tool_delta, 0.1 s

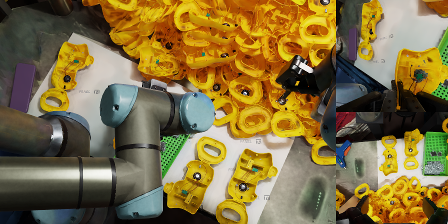R 245 573 201, -1 100 0, -86 0 50, 87. L -118 849 252, -54 82 18, 83 56 -6, 4. Camera 998, 0 95 32, 100 0 0

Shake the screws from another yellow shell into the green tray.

R500500500500500500501 L481514478533504501497
